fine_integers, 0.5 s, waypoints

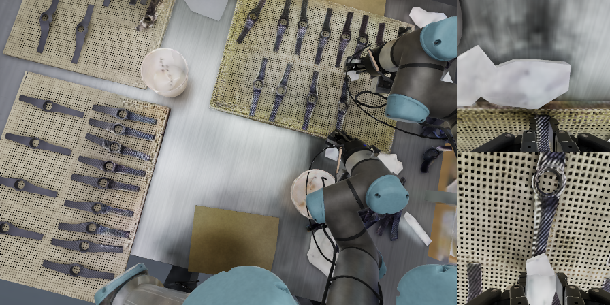R 862 -130 50, 29 3 -96, -9 100 0, 37. L 649 -130 27, 60 -3 -80, 5 100 0, 18. Camera 443 226 708, 10 -2 -99, 20 -98 4
86216,-13037,4977,-1330,28458,240,3743,64875,-13049,2737,654,24933,-220,1843

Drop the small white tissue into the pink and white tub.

85166,-13092,8141,-1323,28413,229,0,64233,-13076,5169,651,24928,-227,3582
